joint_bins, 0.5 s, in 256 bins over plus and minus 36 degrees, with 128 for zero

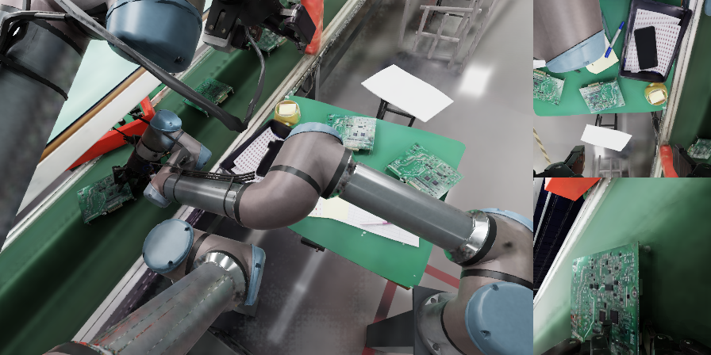R joints -12 -165 -36 -31 126 229, 187 654 18, -48 60 -64, 45 -45 -77, 35. L joints -94 -55 -106 -78 83 13, 338 122 459, 50 -16 -85, 31 95 0, 88. Camera -115 -1 750, 49 23 -84, 24 -96 -12

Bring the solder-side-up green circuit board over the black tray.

128 127 130 127 128 128 102 128 128 128 128 128 128 255
